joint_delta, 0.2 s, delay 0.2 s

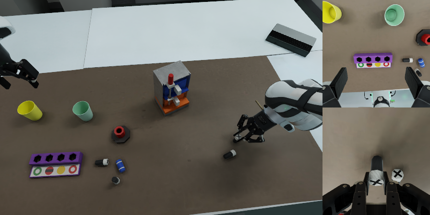R joints -3 -3 -9 -142 34 120 42, 406 -376 49, -14 52 -84, -97 -25 0, 27. L joints -5 -1 0 -93 0 90 4, 546 406 345, -3 0 -100, -8 -100 1, 88. Camera 145 -5 810, 51 -5 -86, -10 -99 0

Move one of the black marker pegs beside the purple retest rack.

R517455511508488466553473
